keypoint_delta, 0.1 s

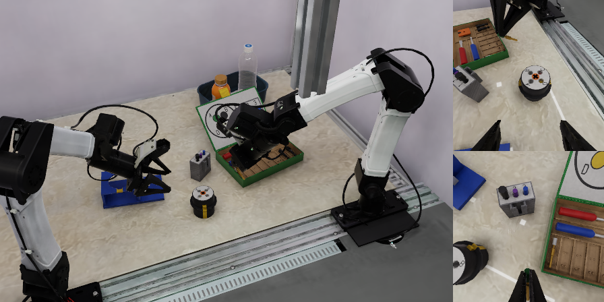R 19 806 915, -44 81 39, 69 3 73, 6. L -159 799 841, 84 54 8, 10 0 -100, 60. Camera 909, 0 64 77, 100 1 0

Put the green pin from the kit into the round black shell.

R485488469462442541454443532 L500500498498502500499502500
